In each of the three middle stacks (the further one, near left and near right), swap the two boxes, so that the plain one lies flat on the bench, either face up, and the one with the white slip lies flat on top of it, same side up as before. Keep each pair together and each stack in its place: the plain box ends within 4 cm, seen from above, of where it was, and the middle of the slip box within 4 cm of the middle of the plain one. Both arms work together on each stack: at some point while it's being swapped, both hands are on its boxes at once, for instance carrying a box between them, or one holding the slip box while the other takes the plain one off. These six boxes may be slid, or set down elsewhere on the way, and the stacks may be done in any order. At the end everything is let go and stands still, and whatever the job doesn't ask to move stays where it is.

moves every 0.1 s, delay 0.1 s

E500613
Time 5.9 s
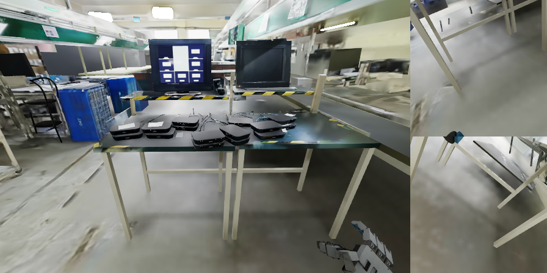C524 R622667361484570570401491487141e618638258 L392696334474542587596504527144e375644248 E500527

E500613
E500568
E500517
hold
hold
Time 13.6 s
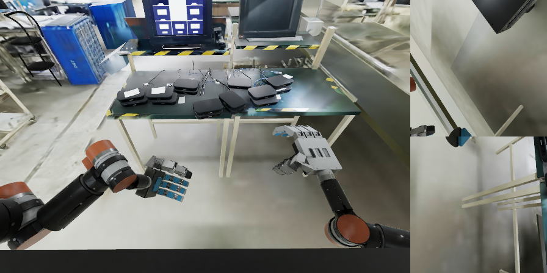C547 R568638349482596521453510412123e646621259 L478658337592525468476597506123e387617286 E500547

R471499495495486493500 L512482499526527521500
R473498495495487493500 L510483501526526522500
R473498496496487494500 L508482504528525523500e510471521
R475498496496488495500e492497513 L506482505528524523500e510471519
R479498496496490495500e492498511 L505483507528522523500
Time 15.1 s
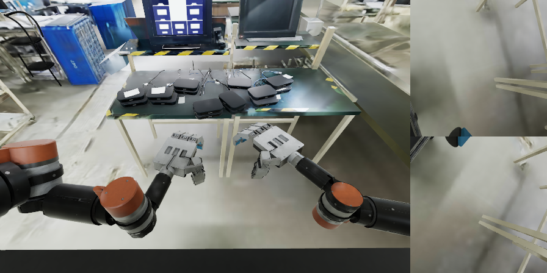C547 R542638345500600500496500400123e640615276 L486640341500600500475500597123e398597300 E500547

hold
B505498501
B509497502
B514495502
B518494502
B519493503
B520493504
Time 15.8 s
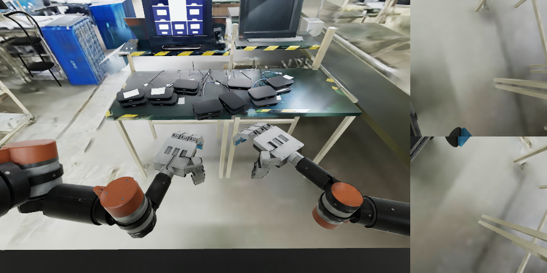C547 R542638345500600500496500400123e640615276 L486640341500600500475500597123e398597300 E500547

B520493504
B520493504
B520493503
B520493503
B520493503
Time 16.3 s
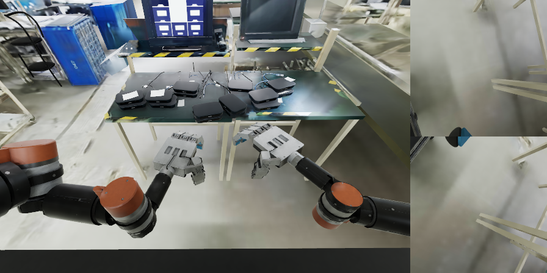C547 R542638345500600500496500400124e640615276 L486640341500600500475500597123e398597300 E500547

B520493504
B519493504
B519492504
B519492504
B520492504
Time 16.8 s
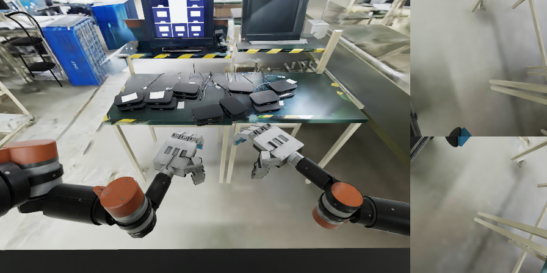C547 R542638345500600500496500400124e640615276 L486640341500600500475500597123e398597300 E500547

B520493503
B520493503
B520493503
B520493504
B520493504
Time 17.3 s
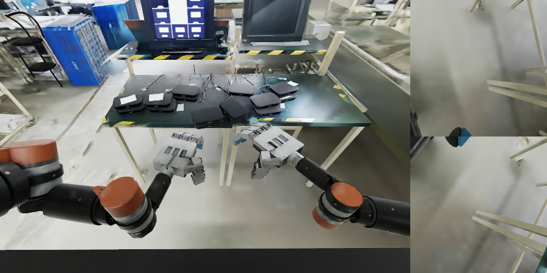C547 R542638345500600500496500400124e640615276 L486640341500600500475500597123e398597300 E500547

B520493504
B520493504
B520493504
B520493503
B520492503
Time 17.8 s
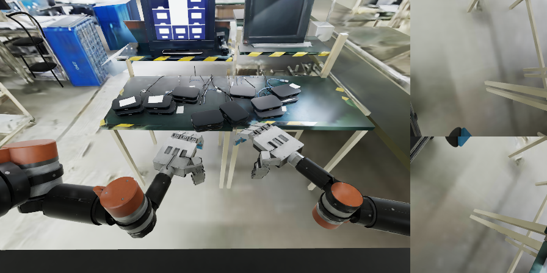C547 R542638345500600500496500400124e640615276 L486640341500600500475500597123e398597300 E500547

B520492504
B519492504
B519493504
B519493503
B520493504
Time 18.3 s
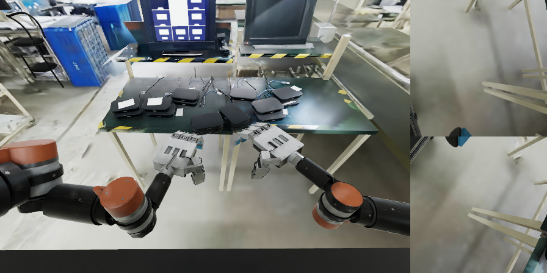C547 R542638345500600500496500400124e640615276 L486640341500600500475500597123e398597300 E500547

B520493504
B520493504
B520493503
B520493503
B520492503
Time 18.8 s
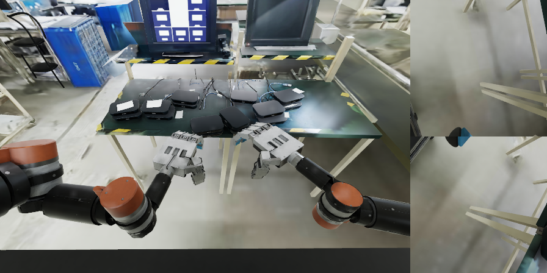C547 R542638345500600500496500400124e640615276 L486640341500600500475500597123e398597300 E500547

B520492504
B520492504
B520493504
B520493504
B520493504
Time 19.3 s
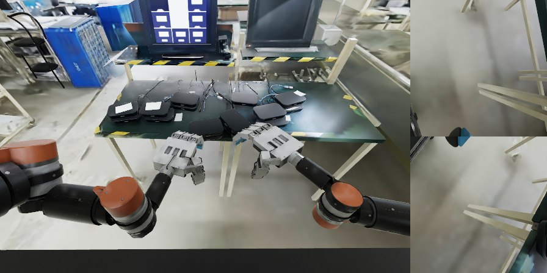C547 R542638345500600500496500400124e640615276 L486640341500600500475500597123e398597300 E500547

B519493504
B519493503
B519493503
B520493503
B520492504
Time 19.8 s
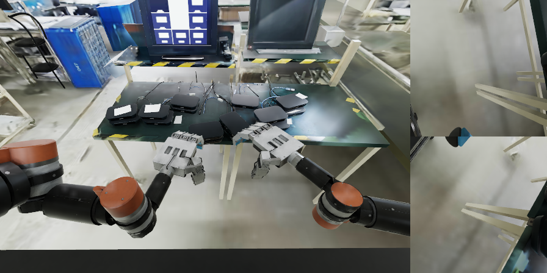C547 R542638345500600500496500400124e640615276 L486640341500600500475500597123e398597300 E500547

B520492504
B520492504
B520493504
B520493504
B520493503
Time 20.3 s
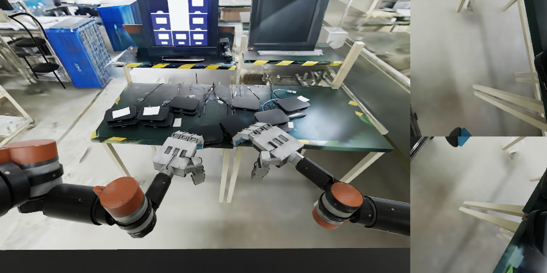C547 R542638345500600500496500400124e640615276 L486640341500600500475500597123e398597300 E500547

B520493503
B520493504
B520493504
B519492504
B519492504
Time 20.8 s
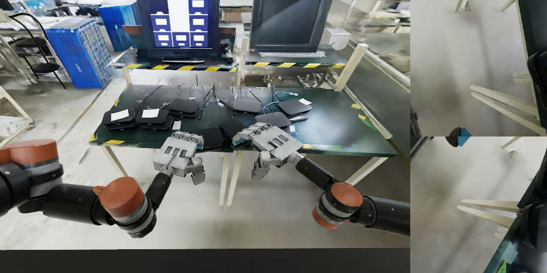C547 R542638345500600500496500400124e640615276 L486640341500600500475500597123e398597300 E500547

B519492504
B520493503
B520493503
B520493503
B520493504
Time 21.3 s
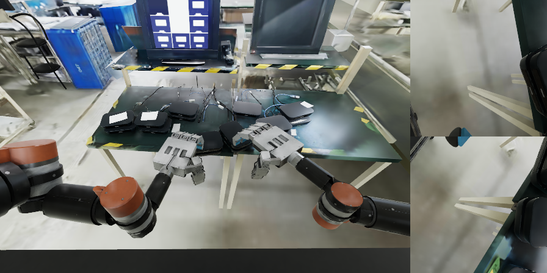C547 R542638345500600500496500400124e640615276 L486640341500600500475500597123e398597300 E500547

B520493504
B520493504
B520492504
B520492504
B519492504
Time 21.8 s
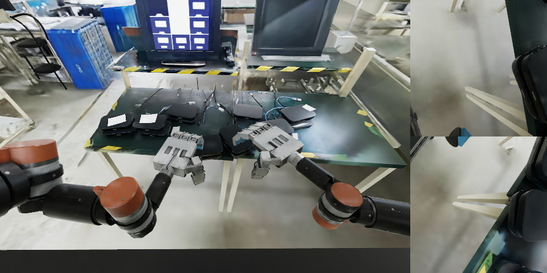C547 R542638345500600500496500400124e640615276 L486640341500600500475500597123e398597300 E500547

B519493503
B519493503
B520493503
B520493504
B520492504
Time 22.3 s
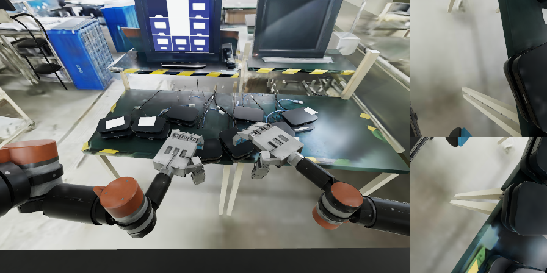C547 R542638345500600500496500400124e640615276 L486640341500600500475500597123e398597300 E500547

B520492504
B520492504
B520493504
B520493503
B520493503
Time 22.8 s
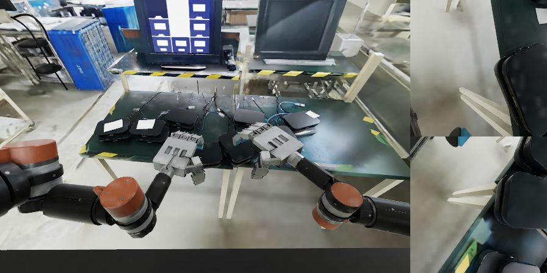C547 R542638345500600500496500400124e640615276 L486640341500600500475500597123e398597300 E500547

B519493503
B519493504
B519492504
B520492504
B520492504
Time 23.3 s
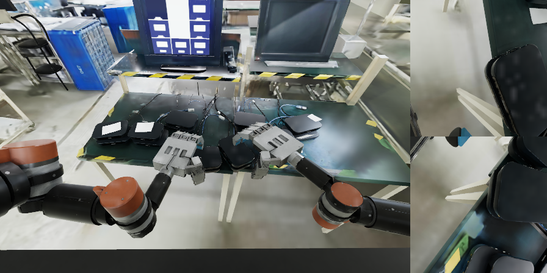C547 R542638345500600500496500400124e640615276 L486640341500600500475500597123e398597300 E500547

B520493504
B520493504
B520493503
B520493503
B520492503
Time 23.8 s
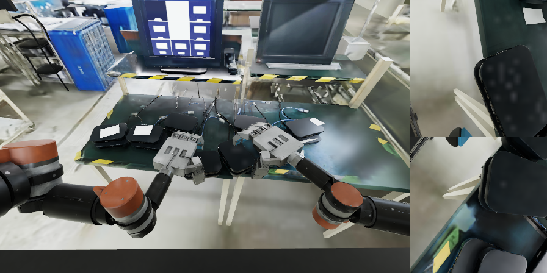C547 R542638345500600500496500400124e640615276 L486640341500600500475500597123e398597300 E500547

B519492504
B519492504
B519493504
B520493504
B520493503
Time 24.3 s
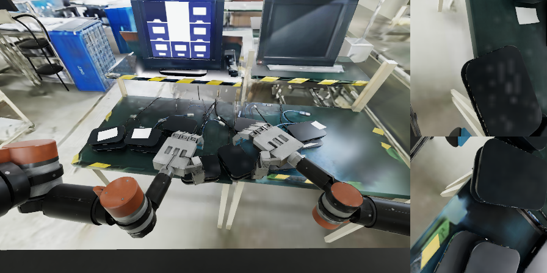C547 R542638345500600500496500400124e640615276 L486640341500600500475500597123e398597300 E500547

B520493503
B520492504
B520492504
B515494503
B510496502
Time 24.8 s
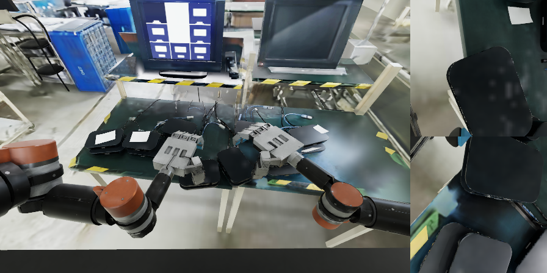C547 R542638345500600500496500400124e640615276 L486640341500600500475500597123e398597300 E500547

B506497501
hold
hold
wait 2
L499503496
L498507491
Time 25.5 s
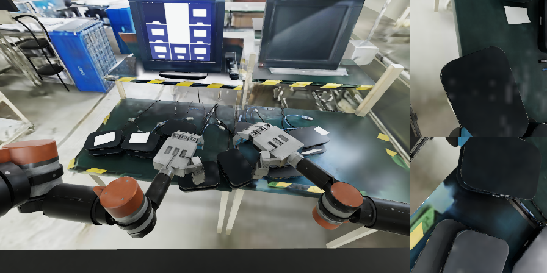C547 R542638345500600500496500400124e640615276 L486641341500600500475500597123e398597300 E500547

L498518492
L499527495
L500527497e498521486
L500525498e498521486
L499517498
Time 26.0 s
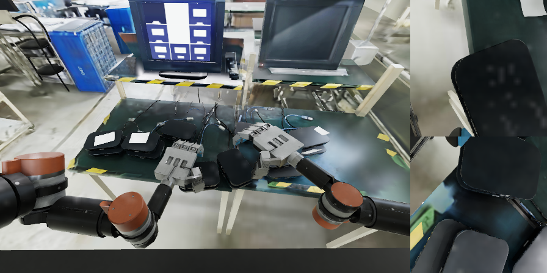C547 R542638345500600500496500400124e640615276 L485651338500600501475499597123e398604296 E500547

L499508499
L500503500
hold
hold
hold
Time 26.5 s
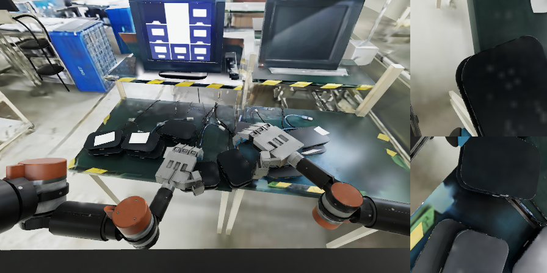C547 R542638345500600500496500400124e640615276 L485655338500600500475500597123e398606294 E500547

L500500505500500499462
L501500509500500499461
L500500506
hold
L499497500
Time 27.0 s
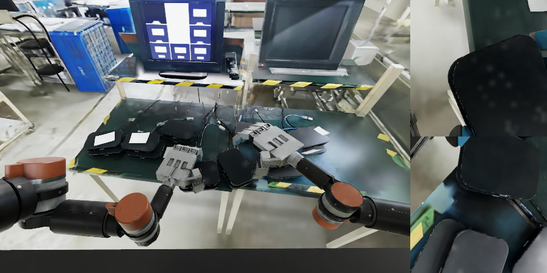C547 R542638345500600500496500400124e640615276 L486655340501600500475500597091e398606294 E500547

L499494500
L500479501e497498502
L500465501e497493506
R488500498500499500500 L490465510500498499500
R475500496 L480467518500496500500
